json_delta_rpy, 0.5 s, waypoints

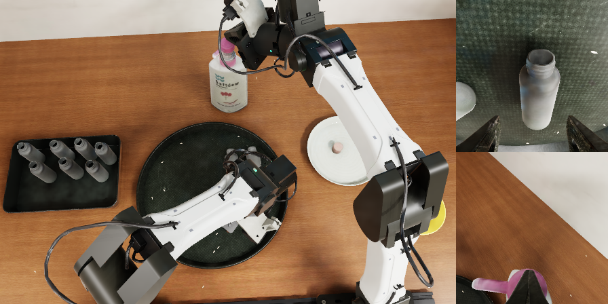R 517 2 277, 53 68 -51, 79 -61 0, 0. L 231 37 65, 21 28 -94, -77 64 2, 48. Camera 24 20 891, 37 0 -93, -5 -100 -2

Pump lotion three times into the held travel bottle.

{"right": {"position": {"x": 0.2, "y": -0.3, "z": 0.1}}, "left": {"position": {"x": -7.3, "y": -1.0, "z": -39.8}, "rotation": {"roll": -0.1, "pitch": 0.4, "yaw": -1.0}, "grip": 0.53}}
